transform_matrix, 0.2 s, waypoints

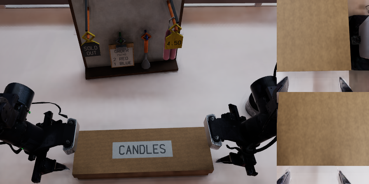R 295 -187 62, -3 53 -85, 100 5 0, 57. L 276 189 58, 1 -53 -85, -100 -4 1, 57. Camera 4 -1 721, 58 2 -82, 2 -100 -1
right matrix: -0.046 0.999 -0.026 0.295 0.847 0.053 0.530 -0.187 0.530 0.002 -0.848 0.062; gripper: 0.057
left matrix: 0.043 -0.999 0.011 0.276 -0.847 -0.043 -0.529 0.189 0.529 0.014 -0.848 0.058; gripper: 0.057

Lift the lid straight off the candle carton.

right matrix: -0.039 0.999 -0.024 0.296 0.848 0.046 0.528 -0.180 0.529 0.001 -0.849 0.052; gripper: 0.056
left matrix: 0.042 -0.999 0.022 0.280 -0.848 -0.047 -0.528 0.183 0.529 0.003 -0.849 0.050; gripper: 0.056
